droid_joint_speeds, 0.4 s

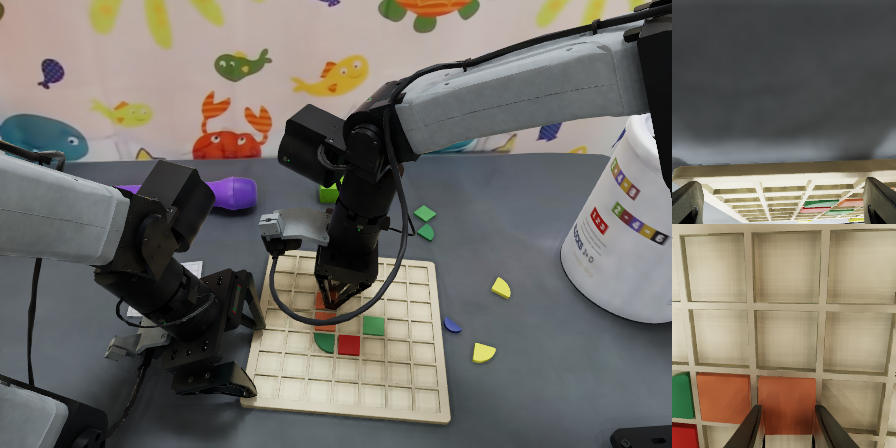R joints 54 125 91 -51 -11 -25, 225 59 23, -10 19 -98, 98 -16 -14, 24. L joints -22 73 23 -29 30 -108, 145 159 21, -3 -53 -85, 99 -12 4, 79. Camera -151 123 521, 70 -11 -70, -9 -99 6

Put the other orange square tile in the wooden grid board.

[0.00, 0.00, 0.00, -0.01, 0.00, -0.01, 0.65, 0.00, 0.00, 0.00, 0.00, 0.00, 0.00, 0.18]
